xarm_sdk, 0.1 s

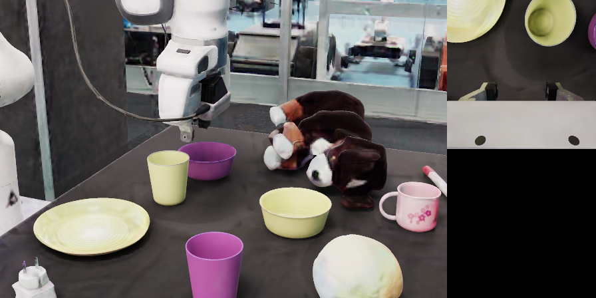R 445 4 166, -8 3 -100, 1 100 3, 54. Camera 844 -886 482, -35 87 -34, 93 37 0
arm.set_servo_cartesian([444.5, 3.9, 165.7, 178.2, -4.3, 179.8])
arm.set_gripper_position(576)

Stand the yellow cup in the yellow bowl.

arm.set_servo_cartesian([400.6, 5.2, 152.2, 175.2, -1.3, 180.5])
arm.set_gripper_position(561)
